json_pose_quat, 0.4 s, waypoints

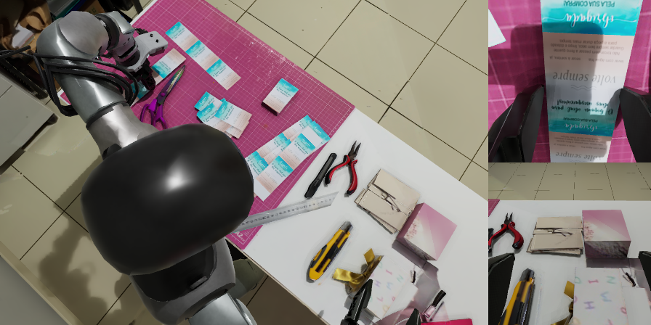R 242 -268 168, 86 42 -28, 42 -91 -7, 82. L 71 411 18, 3 -3 -100, 23 -97 3, 49. Camera 80 -55 748, 13 21 -97, 85 -52 0
{"right": {"position": [0.242, -0.268, 0.168], "rotation": [0.155, -0.786, -0.153, -0.579], "gripper": 0.082}, "left": {"position": [0.071, 0.411, 0.018], "rotation": [0.015, 0.993, 0.116, 0.011], "gripper": 0.049}}

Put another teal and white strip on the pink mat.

{"left": {"position": [0.059, 0.417, 0.017], "rotation": [0.005, 0.992, 0.124, -0.005], "gripper": 0.043}}
